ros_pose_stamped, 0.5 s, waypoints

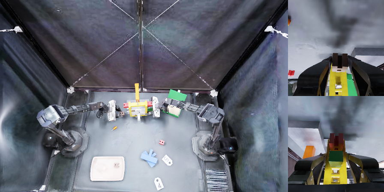R 228 -35 72, -5 64 -76, -99 -11 -3, 42. L 209 146 54, 5 -51 -86, 99 10 0, 26. Camera -241 -32 1236, 45 1 -89, 2 -100 0
right_pose: {position: {x: 0.2276, y: -0.0349, z: 0.0719}, orientation: {x: -0.704, y: 0.622, z: 0.247, w: 0.238}}
right_gripper: {position: 0.0418}
left_pose: {position: {x: 0.2087, y: 0.1464, z: 0.0537}, orientation: {x: 0.645, y: 0.716, z: -0.179, w: 0.198}}
left_gripper: {position: 0.0256}

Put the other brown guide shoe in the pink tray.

right_pose: {position: {x: 0.2276, y: -0.0349, z: 0.0719}, orientation: {x: -0.703, y: 0.623, z: 0.247, w: 0.237}}
right_gripper: {position: 0.0000}
left_pose: {position: {x: 0.1638, y: 0.1519, z: 0.0786}, orientation: {x: 0.612, y: 0.720, z: -0.175, w: 0.274}}
left_gripper: {position: 0.0151}
